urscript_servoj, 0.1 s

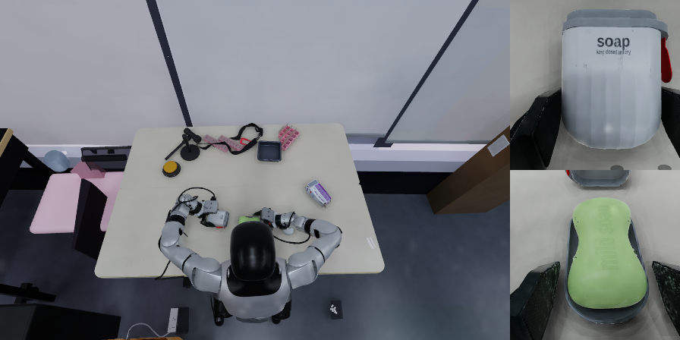R joints -57 -54 90 8 57 -16 25, 259 -15 13, 14 88 -45, 99 -16 -1, 69. L joints -57 56 -58 36 -24 -14 -77, 286 153 23, -12 -59 -80, -99 17 3, 67. Camera -159 8 1133, 52 -3 -85, -6 -100 0
servoj([-0.9985, -0.9366, 1.5682, 0.1430, 0.9926, -0.2792, 0.4326]) # right
rq_move(40) # right
servoj([-0.9886, 0.9859, -1.0052, 0.6252, -0.4114, -0.2399, -1.3494]) # left
rq_move(45) # left

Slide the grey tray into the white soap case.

servoj([-0.9950, -0.9319, 1.5704, 0.1502, 0.9932, -0.2808, 0.4426]) # right
rq_move(163) # right
rq_move(173) # left
